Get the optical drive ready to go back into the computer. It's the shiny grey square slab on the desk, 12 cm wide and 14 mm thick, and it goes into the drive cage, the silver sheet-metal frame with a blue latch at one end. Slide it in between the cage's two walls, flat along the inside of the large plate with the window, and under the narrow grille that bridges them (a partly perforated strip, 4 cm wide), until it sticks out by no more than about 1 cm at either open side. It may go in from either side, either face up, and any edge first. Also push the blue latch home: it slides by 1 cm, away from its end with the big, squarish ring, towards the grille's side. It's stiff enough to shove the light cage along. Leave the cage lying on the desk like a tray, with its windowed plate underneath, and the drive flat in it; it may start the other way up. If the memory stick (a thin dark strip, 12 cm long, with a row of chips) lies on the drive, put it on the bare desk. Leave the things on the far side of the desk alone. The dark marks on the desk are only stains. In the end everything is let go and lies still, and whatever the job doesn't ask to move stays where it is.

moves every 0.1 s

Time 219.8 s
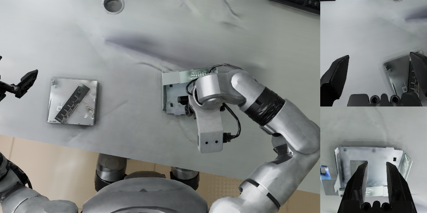C582 R540655258504599486401503490025e568606249 L429636288533557575593495463084e429637227

R538501517505503500500
R526502512504502500500
R527503510504502500500e506491493
R532505511504503500500e507492492
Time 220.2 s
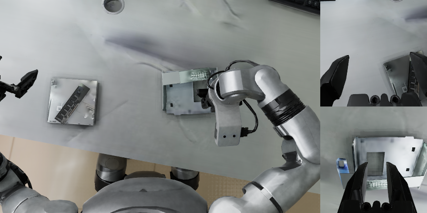C582 R549656263502600492400501494025e571605245 L429636288533557575593495463084e429637227

R541508512504503498500
R527521500
R516527492
R507528489
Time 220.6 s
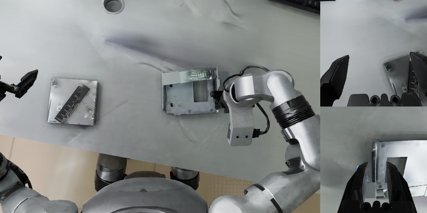C582 R557663262502600493400502496025e573606242 L429636288533557575593495463084e429637227

R503519494
R503516498
R502516500
R502517499
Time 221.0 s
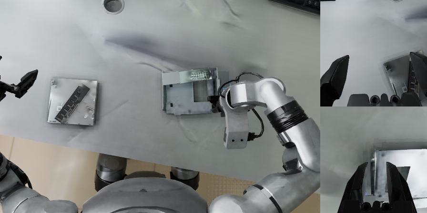C582 R557669261502600495400502495025e574610241 L429636288533557575593495463084e429637227

R503514500
R504511500
R504507499
R503505498
